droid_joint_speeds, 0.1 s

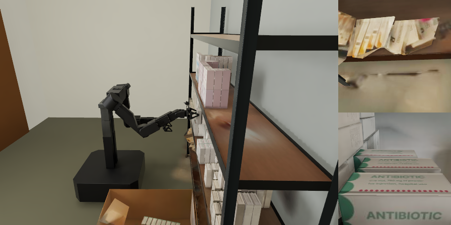R joints -47 2 9 -71 -4 -8 27, 826 -174 205, 100 0 1, 0 -100 1, 76. L joints 5 -8 1 86 0 1 -35, 599 277 -138, 83 11 -55, 4 -99 -13, 99. Torso joints 180. Base. Camera 622 -1937 854, -2 94 -34, 100 2 0

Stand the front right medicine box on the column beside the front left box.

[0.00, 0.00, 0.12, 0.01, -0.11, -0.10, -0.06, 0.29, 0.00, 0.00, 0.00, 0.00, 0.00, 0.00, 0.00, 0.01, 0.000, 0.000, 0.000, 0.00]
